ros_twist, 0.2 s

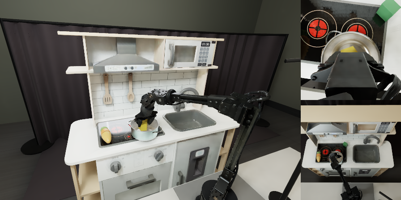R 316 116 119, 41 4 -91, 9 -100 -1, 37. Camera -194 329 443, 84 -39 -37, -41 -91 3

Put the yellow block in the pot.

twist: {linear: {x: 0.000, y: 0.001, z: -0.028}, angular: {x: 0.00, y: 0.00, z: 0.00}}
gripper: {position: 0.000}
